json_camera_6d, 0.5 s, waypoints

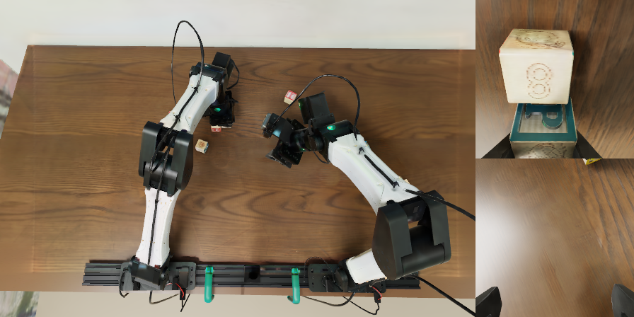R 102 -36 843, -53 7 85, 40 -86 32, 70. L -29 -118 948, 21 33 92, -2 -94 34, 30. Camera 896, 0 -33 -94
{"right": {"position": [0.102, -0.036, 0.843], "rotation": [-0.752, -0.503, -0.426, 0.396, -0.862, 0.317], "gripper": 0.070}, "left": {"position": [-0.029, -0.118, 0.948], "rotation": [-0.977, 0.091, 0.191, -0.021, -0.940, 0.340], "gripper": 0.030}}

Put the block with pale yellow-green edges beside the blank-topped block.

{"right": {"position": [0.103, -0.036, 0.843], "rotation": [-0.753, -0.503, -0.424, 0.396, -0.862, 0.318], "gripper": 0.070}, "left": {"position": [-0.033, -0.112, 0.961], "rotation": [-0.980, 0.082, 0.182, -0.012, -0.936, 0.353], "gripper": 0.000}}
